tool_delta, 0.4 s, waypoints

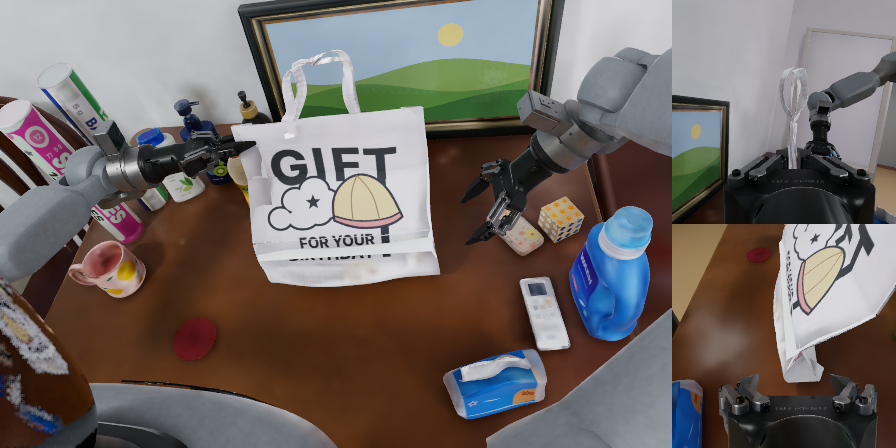R 77 689 460, -64 77 -2, 6 8 100, 85. L -254 548 570, 100 -7 4, 2 -18 -98, 12. Camera 870, -16 81 57, 98 20 0

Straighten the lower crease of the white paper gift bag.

R493533515500505506499 L497496507493504517488
